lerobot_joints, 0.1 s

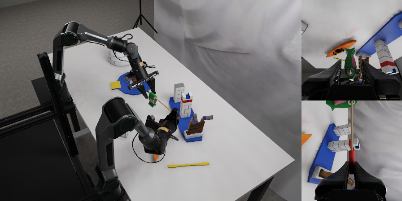R joints -20 98 -24 -44 -60 -64, 362 -185 160, 79 57 -23, 29 -1 96, 11. L joints -27 110 -79 -39 47 -105, 344 -2 160, 12 -58 -80, 99 16 3, 41. Camera -127 -825 1009, 36 63 -69, 86 -50 0
{"right_j1.pos": -19.8, "right_j2.pos": 97.6, "right_j3.pos": -24.0, "right_j4.pos": -44.5, "right_j5.pos": -59.8, "right_j6.pos": -64.1, "right_grip.pos": 11, "left_j1.pos": -27.2, "left_j2.pos": 109.6, "left_j3.pos": -78.7, "left_j4.pos": -39.0, "left_j5.pos": 46.6, "left_j6.pos": -104.6, "left_grip.pos": 41}

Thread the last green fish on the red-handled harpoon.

{"right_j1.pos": -19.8, "right_j2.pos": 97.6, "right_j3.pos": -24.0, "right_j4.pos": -44.5, "right_j5.pos": -59.8, "right_j6.pos": -64.1, "right_grip.pos": 0, "left_j1.pos": -23.5, "left_j2.pos": 104.1, "left_j3.pos": -79.3, "left_j4.pos": -35.6, "left_j5.pos": 53.9, "left_j6.pos": -102.4, "left_grip.pos": 42}
